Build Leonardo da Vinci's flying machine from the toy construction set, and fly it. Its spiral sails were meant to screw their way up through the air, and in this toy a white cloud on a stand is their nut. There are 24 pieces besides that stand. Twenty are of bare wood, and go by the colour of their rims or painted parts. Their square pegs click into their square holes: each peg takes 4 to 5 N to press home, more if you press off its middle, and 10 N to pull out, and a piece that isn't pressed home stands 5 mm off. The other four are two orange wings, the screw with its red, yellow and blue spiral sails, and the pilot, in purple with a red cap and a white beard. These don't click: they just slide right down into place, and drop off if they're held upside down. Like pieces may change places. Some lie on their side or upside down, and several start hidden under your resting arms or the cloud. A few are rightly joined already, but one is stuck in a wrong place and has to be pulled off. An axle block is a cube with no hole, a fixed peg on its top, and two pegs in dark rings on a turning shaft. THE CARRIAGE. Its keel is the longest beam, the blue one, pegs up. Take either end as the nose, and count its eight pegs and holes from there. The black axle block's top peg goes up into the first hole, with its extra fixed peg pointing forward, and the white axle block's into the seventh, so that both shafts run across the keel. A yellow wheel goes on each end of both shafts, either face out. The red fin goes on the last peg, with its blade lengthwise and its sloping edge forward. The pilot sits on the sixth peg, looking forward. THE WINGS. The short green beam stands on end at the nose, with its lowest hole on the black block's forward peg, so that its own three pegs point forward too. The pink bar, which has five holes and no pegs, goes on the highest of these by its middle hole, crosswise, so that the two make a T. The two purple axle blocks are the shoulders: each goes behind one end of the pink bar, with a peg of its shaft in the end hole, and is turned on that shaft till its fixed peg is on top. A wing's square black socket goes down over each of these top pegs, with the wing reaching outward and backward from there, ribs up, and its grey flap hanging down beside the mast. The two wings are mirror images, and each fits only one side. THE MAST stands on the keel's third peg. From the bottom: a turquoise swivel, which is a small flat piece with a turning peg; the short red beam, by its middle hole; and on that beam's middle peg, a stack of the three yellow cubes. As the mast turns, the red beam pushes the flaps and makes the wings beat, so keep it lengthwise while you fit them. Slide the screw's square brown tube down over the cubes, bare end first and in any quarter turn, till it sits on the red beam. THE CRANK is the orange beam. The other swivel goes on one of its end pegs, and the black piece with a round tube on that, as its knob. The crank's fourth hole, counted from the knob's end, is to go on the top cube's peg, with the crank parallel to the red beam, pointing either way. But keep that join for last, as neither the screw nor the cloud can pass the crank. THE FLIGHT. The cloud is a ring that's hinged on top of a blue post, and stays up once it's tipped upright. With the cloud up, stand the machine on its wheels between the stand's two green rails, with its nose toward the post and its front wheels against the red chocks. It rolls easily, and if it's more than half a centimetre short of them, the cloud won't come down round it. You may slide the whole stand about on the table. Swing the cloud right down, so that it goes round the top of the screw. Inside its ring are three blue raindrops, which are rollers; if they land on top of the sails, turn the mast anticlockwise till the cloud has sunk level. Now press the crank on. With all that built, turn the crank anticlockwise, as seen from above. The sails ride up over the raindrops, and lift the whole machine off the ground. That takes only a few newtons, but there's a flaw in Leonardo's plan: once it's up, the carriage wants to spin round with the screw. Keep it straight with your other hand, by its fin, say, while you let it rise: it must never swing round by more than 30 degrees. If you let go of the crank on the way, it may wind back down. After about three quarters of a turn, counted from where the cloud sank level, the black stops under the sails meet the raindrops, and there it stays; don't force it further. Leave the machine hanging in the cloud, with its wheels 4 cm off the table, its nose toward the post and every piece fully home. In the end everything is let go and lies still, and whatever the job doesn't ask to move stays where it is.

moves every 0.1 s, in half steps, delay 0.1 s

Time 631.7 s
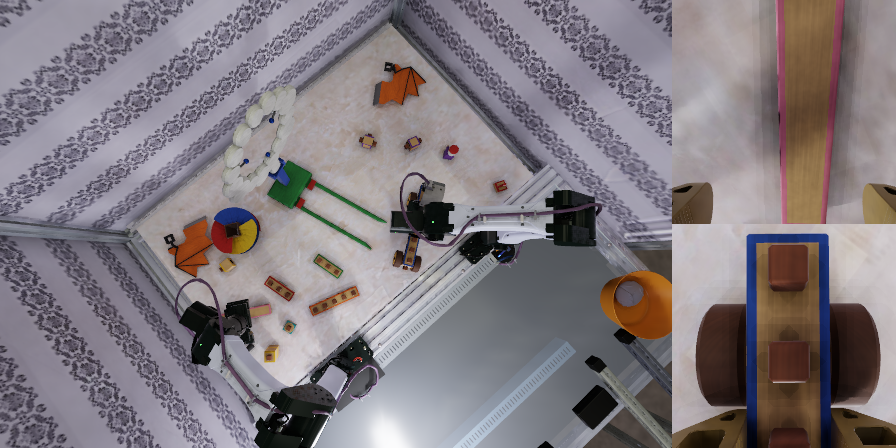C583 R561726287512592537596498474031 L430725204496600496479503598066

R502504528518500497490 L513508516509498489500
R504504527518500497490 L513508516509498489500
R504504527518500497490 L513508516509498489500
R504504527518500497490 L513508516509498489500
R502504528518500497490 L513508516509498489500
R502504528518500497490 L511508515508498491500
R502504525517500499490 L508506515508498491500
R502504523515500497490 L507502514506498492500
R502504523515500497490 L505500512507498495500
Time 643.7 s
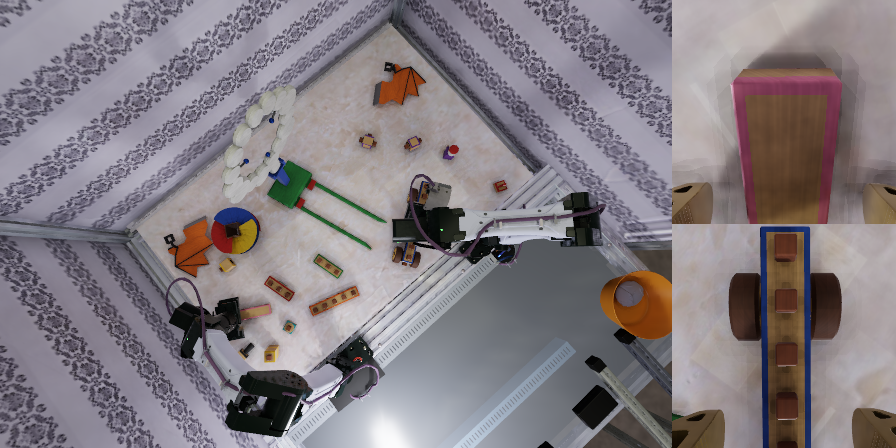C583 R560713283512591539596499473055 L420737205501600499479501598066

hold
L498498499499498502460
L498498499499498502460
L498498499499498502460
L498498499499498502469
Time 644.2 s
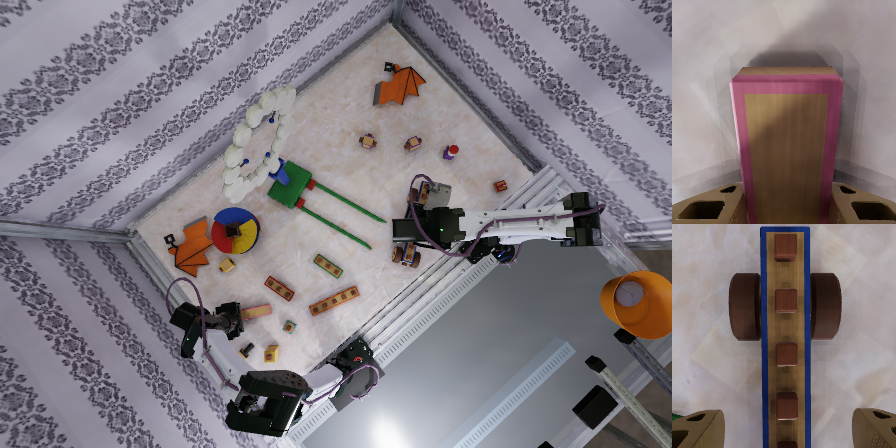C583 R560713283512591539596499473055 L420737205501600499479501598032

L498498499499500502470
L498498499499500502470
R489490488502486504500 L497478497
R477482478505474509500 L498458496
R464476465508462515500 L512442507499514502490
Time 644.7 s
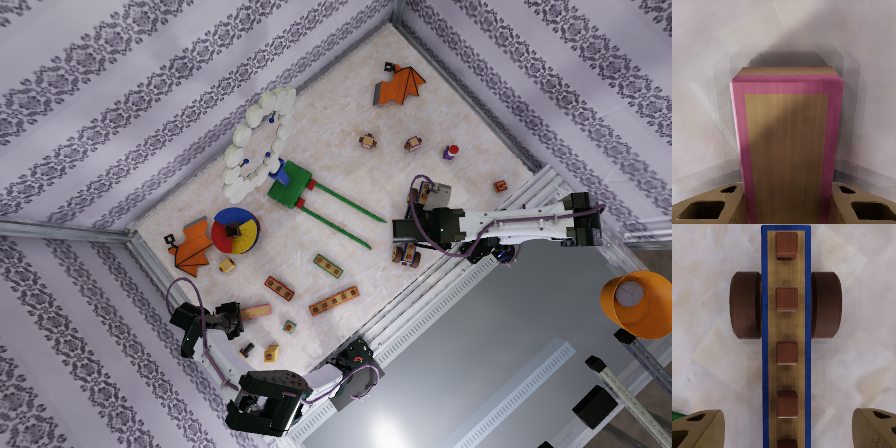C583 R559712282510592539597499475055 L420737205501600499478501598031

R456478463511458517500 L526428519500532503490
R446482465513456522500 L537420531502546507490
R437488466515456526500 L541418535505554509490
R430490462515456528500 L545428530504556508490
R430496459517456530500 L553444524500558506490
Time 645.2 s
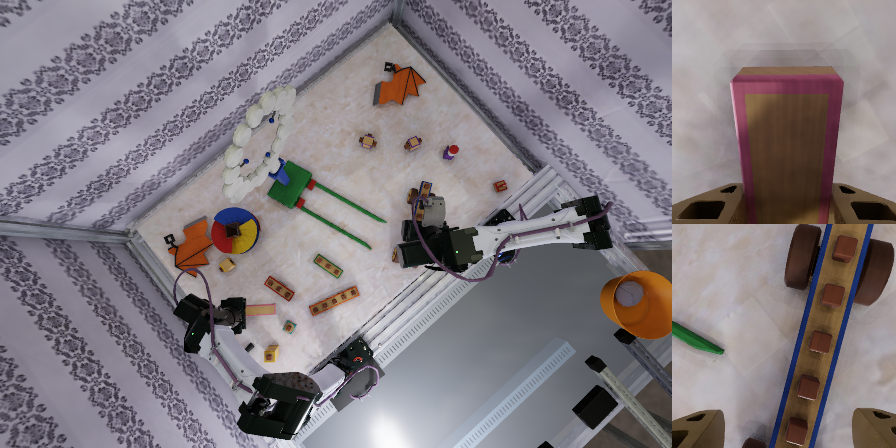C583 R553708272491590542600509502055 L425729210499600500497500600031

R429502456518458531500 L557456522499558502490
R428506455518458531500 L557458522499560502490
R422506450519460534500 L554456522499560504490
R417504446518462538500 L554456522500558506490
R413506442519464540500 L554458522500558506490
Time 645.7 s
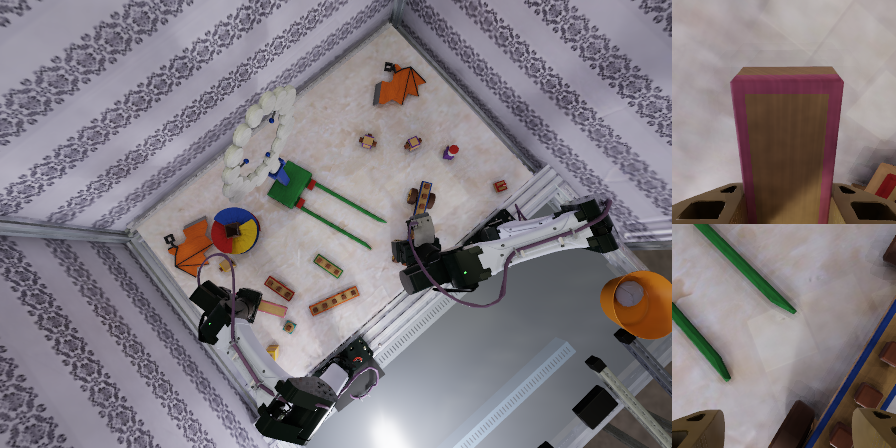C583 R543708262467585542593522529055 L436725217498600501531500595031

R411510438518466541500 L550460521500558506490
R427510457514476533500 L535468511500542503490
R425518455516478531500 L534470510500540503490
R422520450517478533500 L535470511502542504490
R431520452516482531500 L534470510502540504490
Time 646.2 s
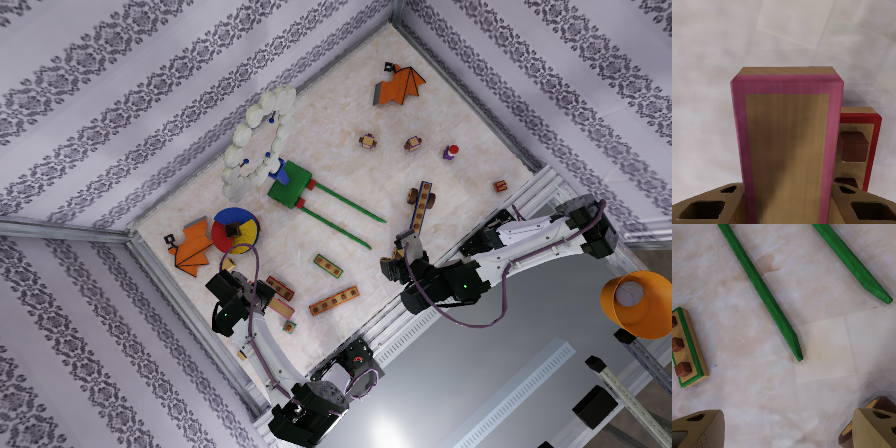C583 R531709250443573537579536550055 L444722223497600502558500581031

R429522448516482534500 L537468512502540504490
R424520444515484538500 L534468513503542505490
R427520447513486537500 L535472511502540504490
R427526444513488537500 L540470515502544504490
R425526443512490542500 L543470520502548507490
